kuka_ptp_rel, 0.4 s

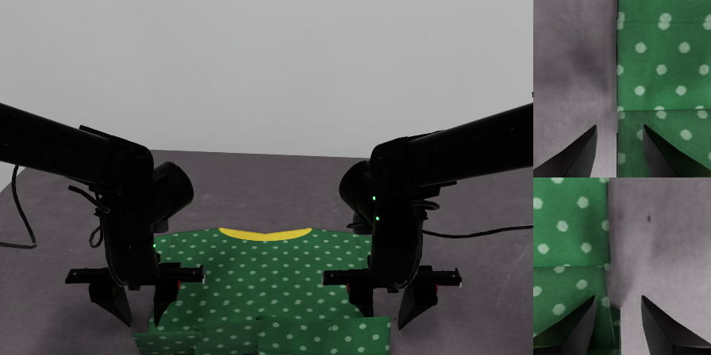R joints 29 97 66 -54 4 26, 277 -164 48, 8 -2 -100, 5 -100 2, 34. L joints -30 94 61 -52 -2 -35, 257 163 46, 8 1 -100, 10 -100 0, 34. Camera -309 -53 564, 88 8 -46, 9 -100 0

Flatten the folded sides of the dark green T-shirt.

R: PTP_REL {A1 -2.11, A2 4.48, A3 9.00, A4 1.12, A5 2.02, A6 -2.27}
R: GRIP(35.1)
L: PTP_REL {A1 -2.13, A2 -5.50, A3 -6.27, A4 16.65, A5 -10.73, A6 1.67}
L: GRIP(35.0)
